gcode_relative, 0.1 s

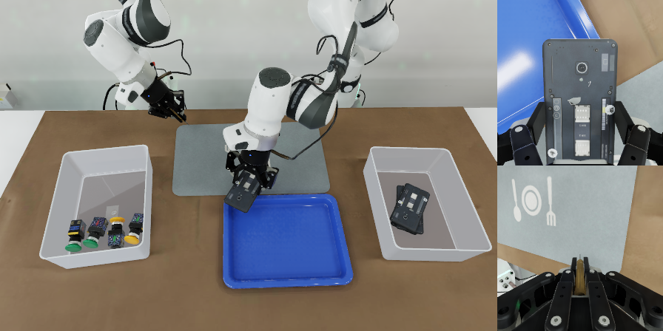R 318 -209 116, -3 47 -88, 6 -88 -47, 11. L 560 -7 84, 20 -16 -97, -49 -87 4, 75. Camera 1037 -33 853, -58 3 -81, 3 100 2

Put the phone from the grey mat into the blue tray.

T1 G91 G1 X0.0 Y0.0 Z0.0 A0.0 B0.0 C0.0 S0.0
T2 G91 G1 X22.2 Y2.0 Z-3.7 A-0.1 B0.1 C6.2 S34.9
